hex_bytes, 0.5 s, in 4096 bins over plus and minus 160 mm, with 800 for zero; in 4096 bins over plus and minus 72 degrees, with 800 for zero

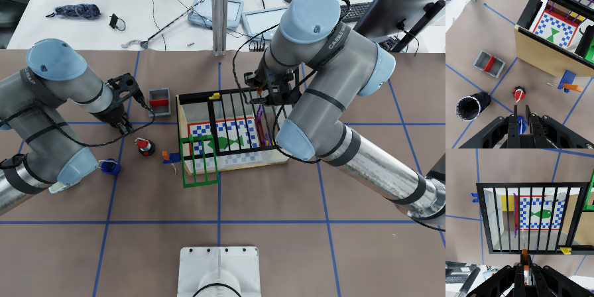R 123 513 392, -4 95 30, -99 0 -13, 12. L -290 601 296, 2 100 5, 57 3 -82, 22. Camera 796, 1 94 35, 100 -1 0

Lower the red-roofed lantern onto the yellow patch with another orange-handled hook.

800800800800800800FFF8CCCE779B85C85B3E8C01
